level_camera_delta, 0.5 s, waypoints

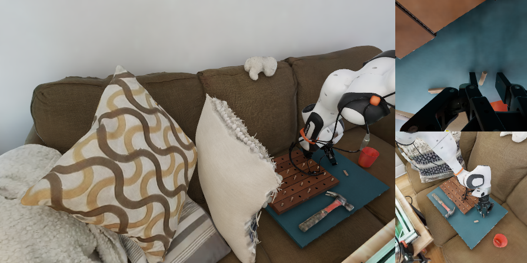R 710 819 885, 58 81 -9, 16 0 99, 30. Camera 880, 3 60 80, 100 -5 0

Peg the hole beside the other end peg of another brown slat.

R496500498500500502499
